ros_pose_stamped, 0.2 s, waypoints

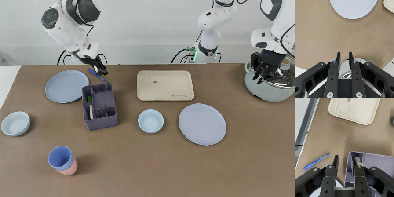R 377 -202 183, -20 35 -92, 94 32 -8, 28. L 529 424 290, -1 7 -100, -90 -44 -2, 21. Camera 1041 -33 886, -58 3 -81, 3 100 2
right_pose: {position: {x: 0.3765, y: -0.2017, z: 0.1830}, orientation: {x: -0.578, y: -0.790, z: -0.084, w: 0.185}}
right_gripper: {position: 0.0283}
left_pose: {position: {x: 0.5289, y: 0.4243, z: 0.2903}, orientation: {x: -0.847, y: 0.530, z: 0.023, w: 0.028}}
left_gripper: {position: 0.0213}

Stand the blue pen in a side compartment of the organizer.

right_pose: {position: {x: 0.3367, y: -0.1938, z: 0.1694}, orientation: {x: -0.691, y: -0.722, z: -0.001, w: 0.040}}
right_gripper: {position: 0.0410}
left_pose: {position: {x: 0.5289, y: 0.4243, z: 0.2904}, orientation: {x: -0.847, y: 0.530, z: 0.023, w: 0.028}}
left_gripper: {position: 0.0212}
